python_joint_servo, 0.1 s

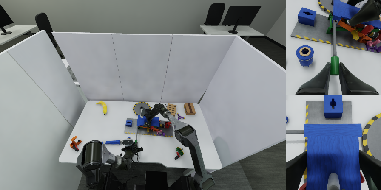R joints 31 136 -111 26 59 -70, 411 32 84, 1 46 -89, 100 -2 0, 91. L joints -72 98 -21 -71 -47 0, 221 91 73, 76 -20 -62, -2 -96 29, 16. Camera -95 19 944, 68 4 -73, 5 -100 0
right.servo_j([0.544, 2.367, -1.937, 0.459, 1.022, -1.221])
right.gripper.move(0.091)
left.servo_j([-1.258, 1.714, -0.369, -1.243, -0.820, 0.006])
left.gripper.move(0.016)

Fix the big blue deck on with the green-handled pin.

right.servo_j([0.544, 2.367, -1.937, 0.459, 1.020, -1.221])
right.gripper.move(0.079)
left.servo_j([-1.229, 1.718, -0.378, -1.214, -0.812, 0.012])
left.gripper.move(0.000)
